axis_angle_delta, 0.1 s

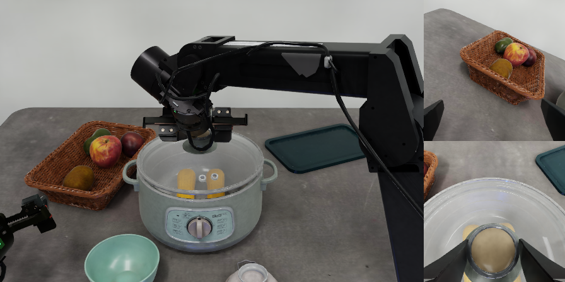R 350 2 197, 69 -8 -72, -9 -100 2, 46. L 239 305 117, 97 -1 -23, 8 -93 37, 88. Camera -331 -7 581, 86 -2 -50, -2 -100 0

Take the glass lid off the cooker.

right position: 0.1 0.0 3.7; rotation: 0.18 -0.98 -0.01 1.7; gripper: 0.0
